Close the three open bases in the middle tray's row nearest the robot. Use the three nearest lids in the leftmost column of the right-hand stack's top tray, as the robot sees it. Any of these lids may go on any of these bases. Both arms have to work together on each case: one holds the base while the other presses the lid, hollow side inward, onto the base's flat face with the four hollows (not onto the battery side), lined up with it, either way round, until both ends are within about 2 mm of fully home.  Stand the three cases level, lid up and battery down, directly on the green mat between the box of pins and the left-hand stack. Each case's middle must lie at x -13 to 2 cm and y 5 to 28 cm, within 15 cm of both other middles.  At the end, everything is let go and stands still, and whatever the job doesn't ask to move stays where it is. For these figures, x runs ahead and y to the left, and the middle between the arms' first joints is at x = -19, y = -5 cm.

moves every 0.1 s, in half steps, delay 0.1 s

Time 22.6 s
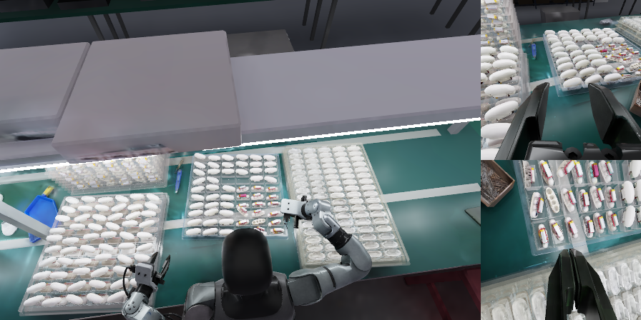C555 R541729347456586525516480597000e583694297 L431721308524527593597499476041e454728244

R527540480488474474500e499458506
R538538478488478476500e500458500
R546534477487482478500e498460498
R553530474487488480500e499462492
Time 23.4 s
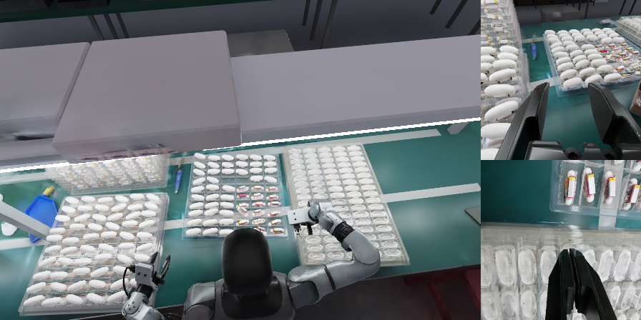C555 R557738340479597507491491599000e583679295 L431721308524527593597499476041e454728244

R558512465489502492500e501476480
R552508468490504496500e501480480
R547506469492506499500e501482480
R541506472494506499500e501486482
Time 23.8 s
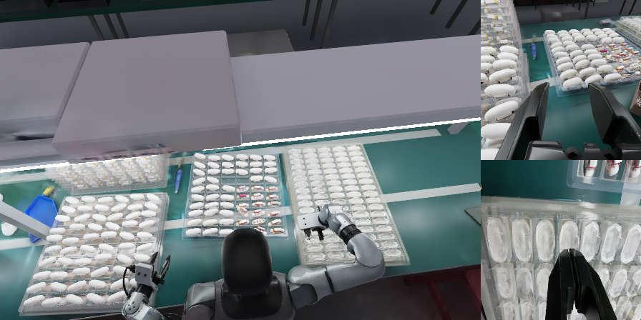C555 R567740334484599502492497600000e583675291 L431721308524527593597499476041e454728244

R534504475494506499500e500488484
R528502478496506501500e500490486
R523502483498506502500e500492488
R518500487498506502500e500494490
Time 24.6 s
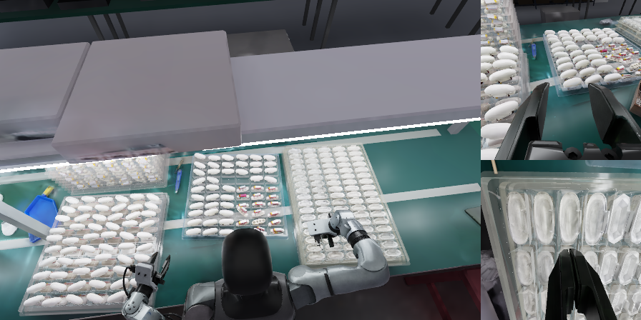C555 R574740328484599498497501600000e583672287 L431721308524527593597499476041e454728244

hold
hold
hold
hold
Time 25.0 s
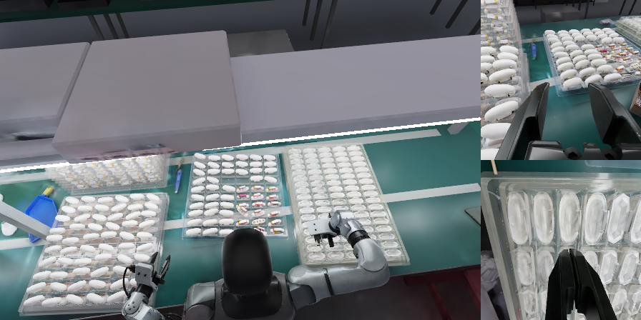C555 R574740328484599498497501600000e583672287 L431721308524527593597499476041e454728244

hold
hold
R504518503500500486500
R505534505502500472500
R506540503501498466500
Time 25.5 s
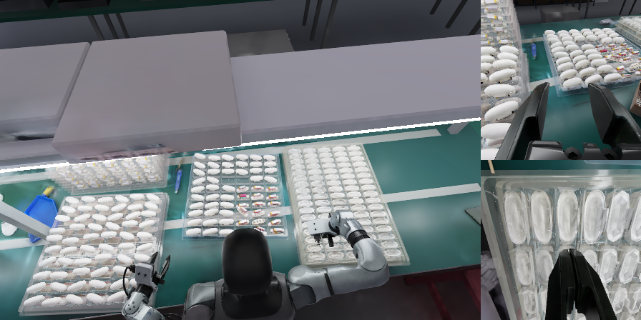C555 R575742329487599499499501600000e583672288 L431721308524527593597499476041e454728244

R504532503503498466500
R504524503502500476500
R502520502502500484500
R502516502501500492500
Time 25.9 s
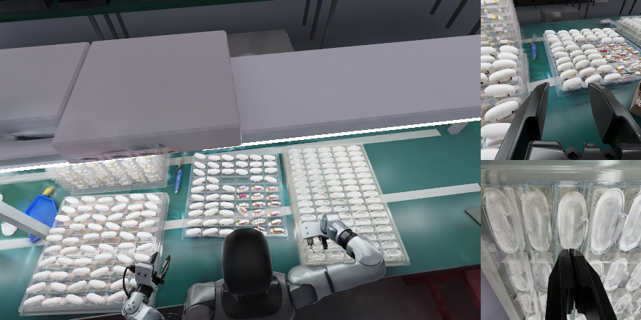C555 R574747328503600499498502600000e583675291 L431721308524527593597499476041e454728244

R502518502
R500512498
R498510498
R492510497
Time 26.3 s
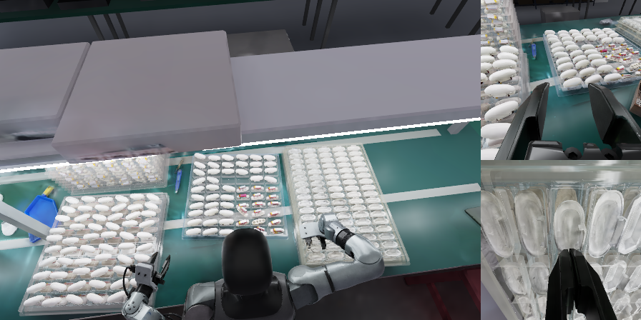C555 R574749329505600499498501600000e583676293 L431721308524527593597499476041e454728244

R488508496
R483508495
R476506496
R481502495
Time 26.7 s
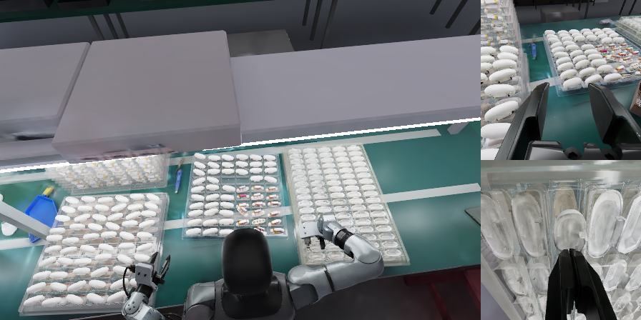C555 R574749329507600500501500600000e583677293 L431721308524527593597499476041e454728244

R483494495500494502500
R488490496499492504500
R498486498
R510488502
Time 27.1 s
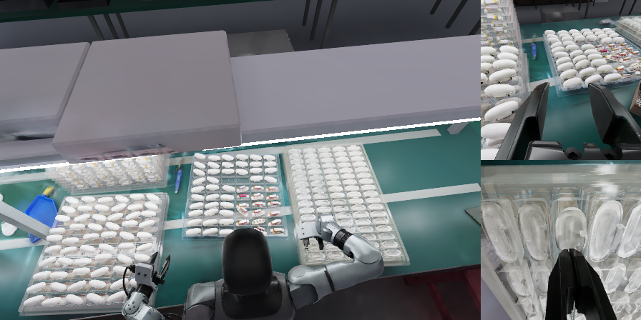C555 R573748328506600500499500600000e583676293 L431721308524527593597499476041e454728244

R515492504
R511502506
R506510503499498504500
R500516500
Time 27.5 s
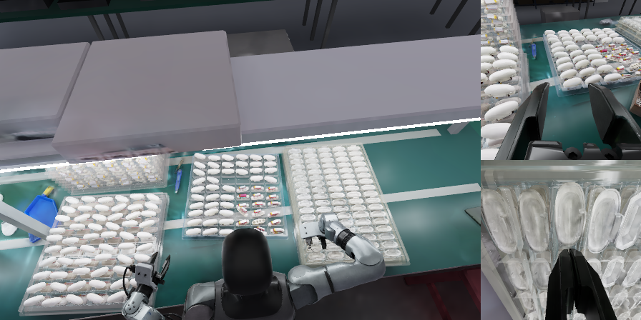C555 R574747329505600500498500600000e583675292 L431721308524527593597499476041e454728244

R498518498499498506500
R496518497498500510500
R496518497500500514500
R496514497500500516500
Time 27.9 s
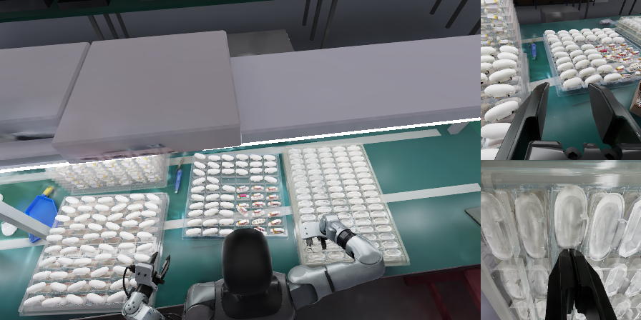C555 R574749329500600500497500600000e583676292 L431721308524527593597499476041e454728244

R496508497498500516500
R492504497498500526500
R486502496498500536500
R480500497497500542500
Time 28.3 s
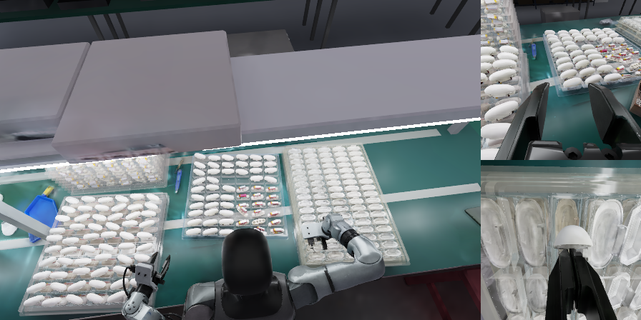C555 R572751329487599499497500600000e583677292 L431721308524527593597499476041e454728244

R476500498497500542500
R472500498497500534500
R468502497500500526500
R464500496499498518500
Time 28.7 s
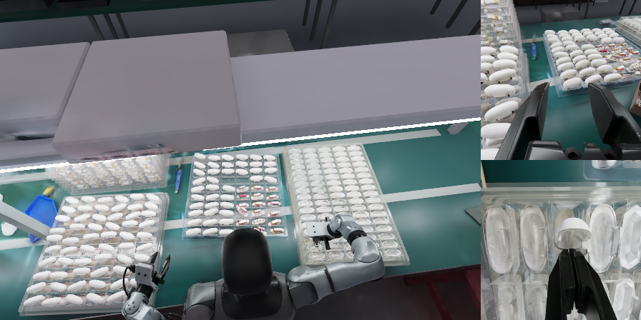C555 R570750329468595499499501600000e584678292 L431721308524527593597499476041e454728244

R460500498500496514500
R462500498498496510500
R462496498499496508500
R460496496501496508500
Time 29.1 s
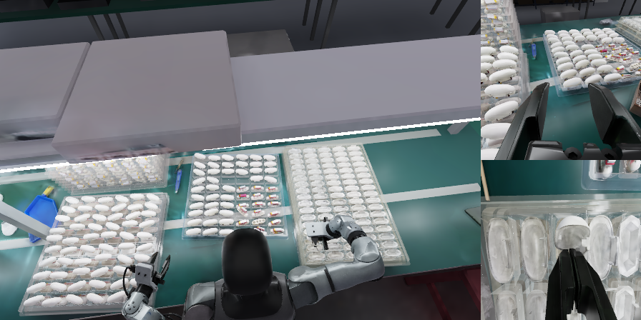C555 R568750329464593499500501600000e584678292 L431721308524527593597499476041e454728244

R464494496501496508500
R478494497
R478492497499496506500
R482492499499496506500
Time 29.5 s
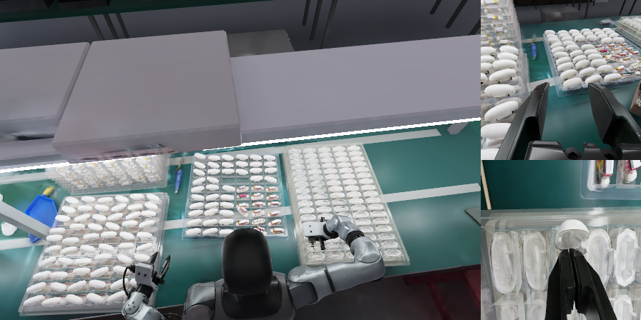C555 R565749329463593500500500600000e584677292 L431721308524527593597499476041e454728244

R484490500499496506500
R504480501499494508500
R526470502500494510500
R552452504503498509500
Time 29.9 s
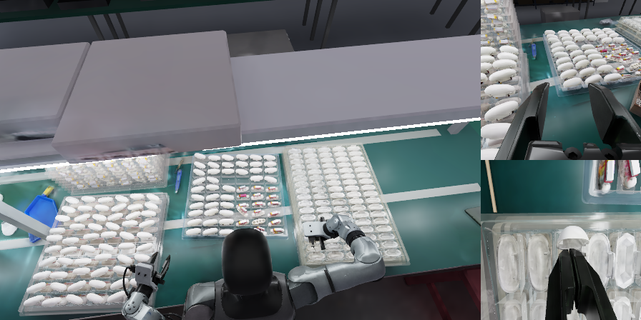C555 R565747328460592498498502600000e584677291 L431721308524527593597499476041e454728244

R566438502
R544452501
R520476503
R502492502
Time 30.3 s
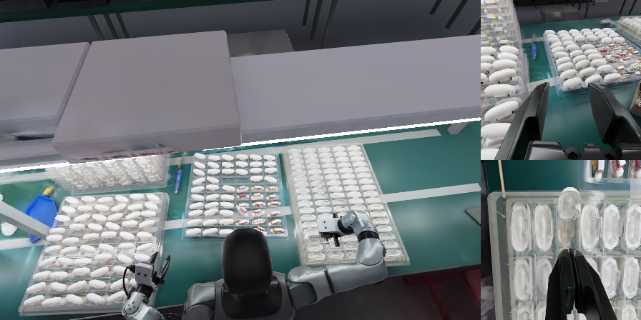C555 R574740329458591498498501600000e584675290 L431721308524527593597499476041e454728244

R500496502
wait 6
L502500502e500500500
L505502507503502496500e499502504
L510504516505504495500e501506508
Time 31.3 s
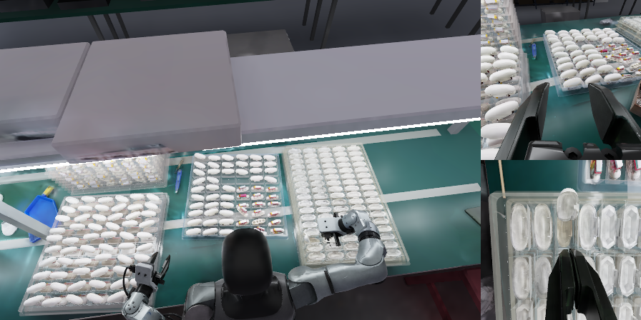C555 R574739329457590499498501600000e583675290 L431721308524527593597498476041e454728244

L516504527508508489500e500510516
L521506536510510485500e499514520
L527508545511512481500e500516526
L534508552513514480500e501516531
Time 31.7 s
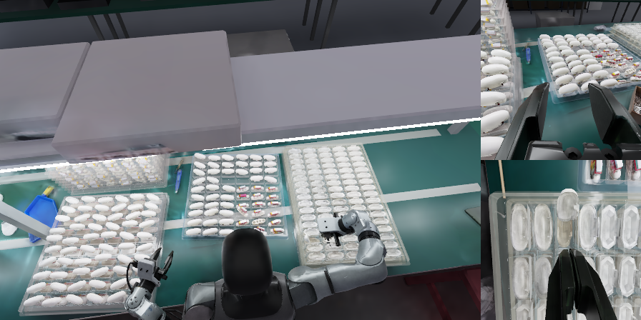C555 R574739329457590499498501600000e583675290 L433722313529522593596494471041e454730247

L543508559514518478500e503518535
L553508565516520476500e502520539
L564506571514522474500e503520543
L575502575515526472500e505518547
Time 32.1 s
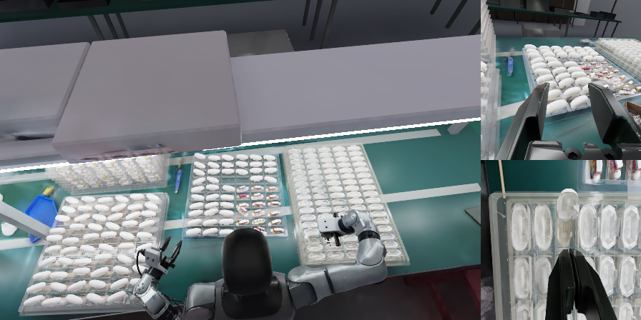C555 R574739329457590499498501600000e583675290 L440723323540510591591485462041e454732253

L587498576515530472500e504518551
L599494578515532472500e505516556
L612490576512534474500e509514558
L622484572512536476500e511512560
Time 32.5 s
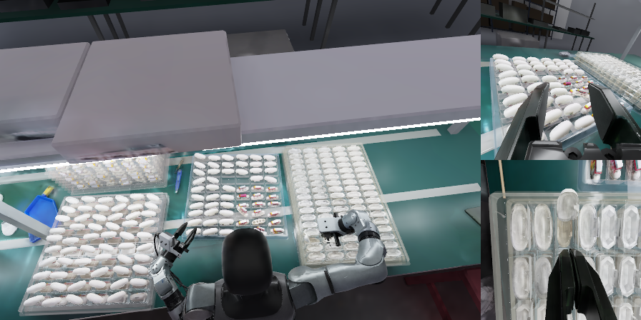C555 R574739329457590499498501600000e583675290 L453723336554496584581476447041e455735261

L633480565510538477500e512508563
L645478557507540481500e512506565
L655474545506542485500e514502565
L661474531506544489500e516498565
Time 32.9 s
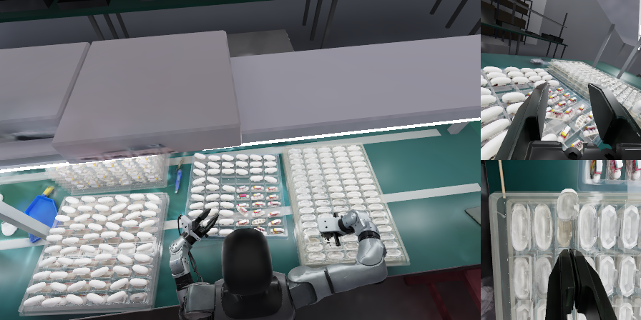C555 R574739329457590499498501600000e583675290 L475721348569486571565470430041e456737272

L665474518505544491500e518494566
L667476506505544497500e518490566
L667478492504544501500e518488564
L664484477505542507500e521484562
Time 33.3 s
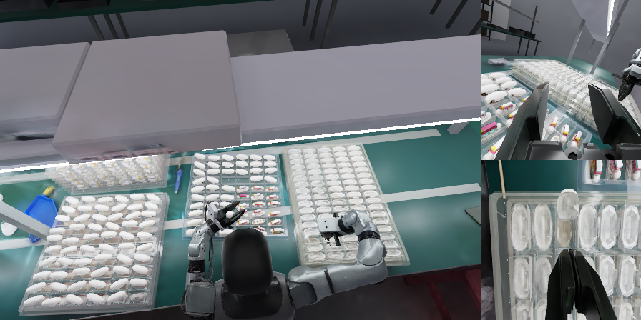C555 R574739329457590499498501600000e583675290 L501718352584482552546469416041e458736283

L657492464504540511500e521482558
L647502454506538515500e522480556
L636510448507538519500e522476554
L624518443509534522500e523476550
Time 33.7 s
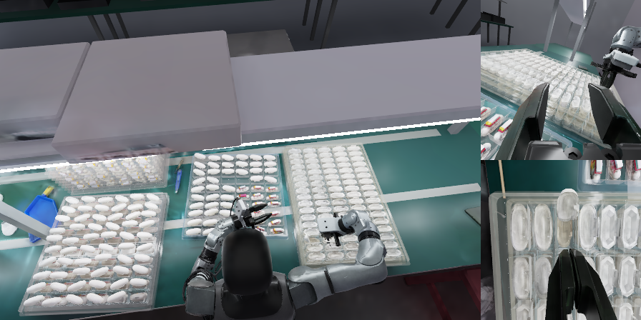C555 R574739329457590499498501600000e583675290 L526719347594489532529474408041e461733292

L611524440510530524500e521474546
L596530440510528524500e520474542
L582536444512526526500e520472540
L569538450514522526500e521474536
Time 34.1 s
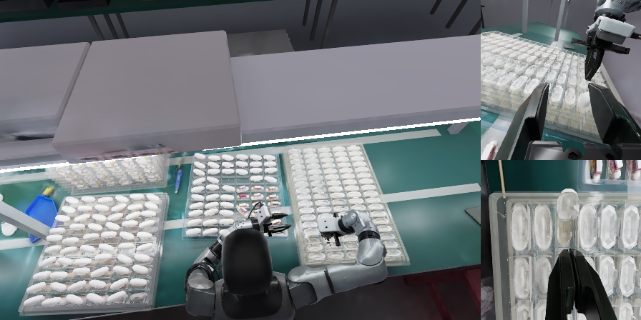C555 R574739329457590499498501600000e583675290 L543725338599504516517481403041e464729299

L555540456514518525500e517474531
L545538460515516523500e516476529
L536536467515514521500e514476526
L528530474515512519500e515478523
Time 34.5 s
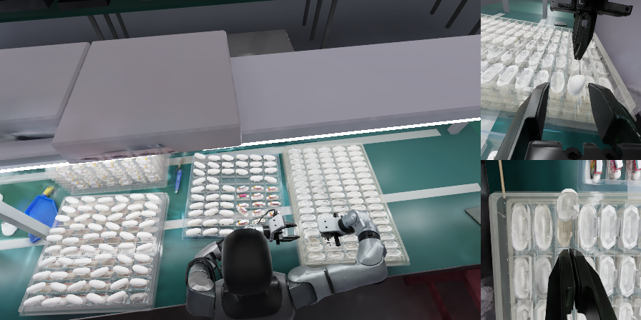C555 R574739329457590499498501600000e583675290 L551735331598519507509490401041e466725304

L521522481514510516500e513480520
L516514486512508512500e512484516
L514506490511506508500e510486514
L513498494508504503500e509488509
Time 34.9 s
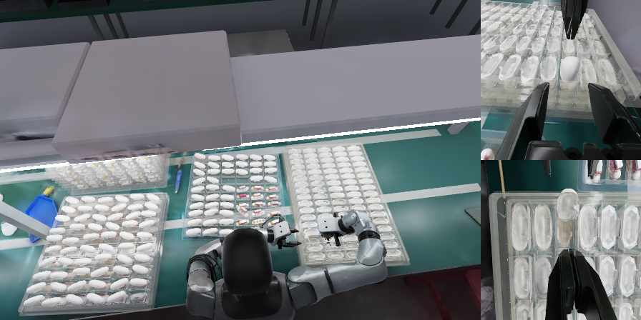C555 R574739329457590499498501600000e583675290 L553741328595530504506496400041e467723307

L512488498506504499500e507490509
L510482502505504497500
L510480502505502497500
L510478502505502497500
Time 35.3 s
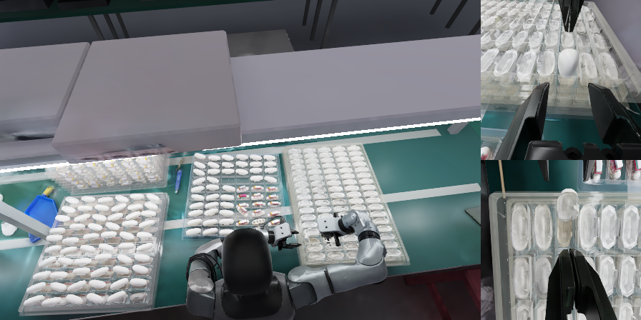C555 R574739329457590499498501600000e583675290 L553743328595532504505497400041e467722307

L510478502507502497500
L508484499505502497500
L504490501
L504494503
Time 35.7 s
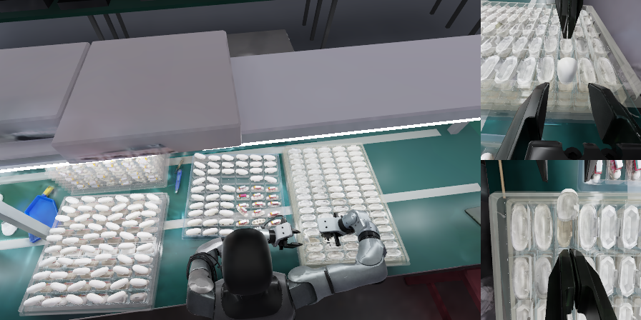C555 R574739329457590499498501600000e583675290 L554741327595530504504498400041e468722308

L502494502
hold
hold
hold
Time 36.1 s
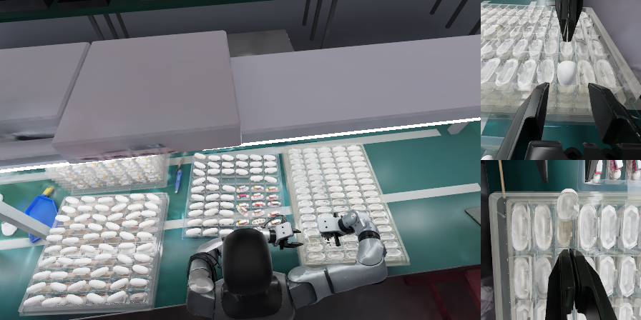C555 R574739329457590499498501600000e583675290 L555740327595530504504499400041e468722308

L506502501
L512502502
L516504502
L514506504
L512508504
L506506503
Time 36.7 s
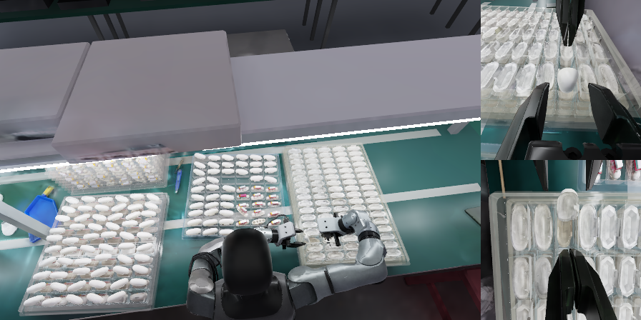C555 R574739329457590499498501600000e583675290 L557740328596529504505498400041e470721308

L506506501
L508506499
L510508500
L510508498
